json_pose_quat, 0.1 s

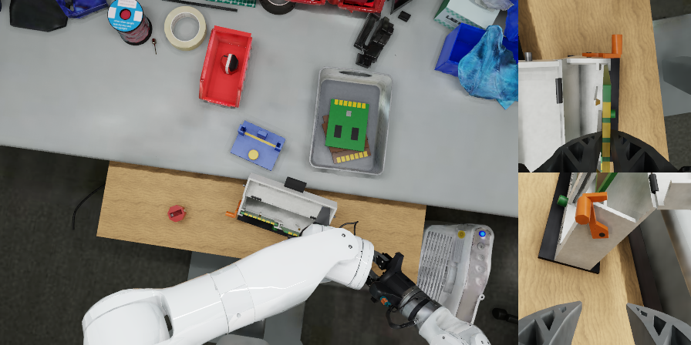R 305 -259 15, 46 60 -65, 87 -16 47, 27. L 334 -105 115, -1 -1 -100, -98 18 1, 4. Camera 419 25 1004, 6 1 -100, 15 -99 0
{"right": {"position": [0.305, -0.259, 0.015], "rotation": [0.050, -0.640, -0.647, -0.413], "gripper": 0.027}, "left": {"position": [0.334, -0.105, 0.115], "rotation": [0.008, 0.639, -0.769, 0.000], "gripper": 0.004}}

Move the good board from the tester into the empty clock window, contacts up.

{"right": {"position": [0.304, -0.259, 0.015], "gripper": 0.028}, "left": {"position": [0.335, -0.103, 0.109], "rotation": [0.000, 0.640, -0.768, 0.000], "gripper": 0.000}}
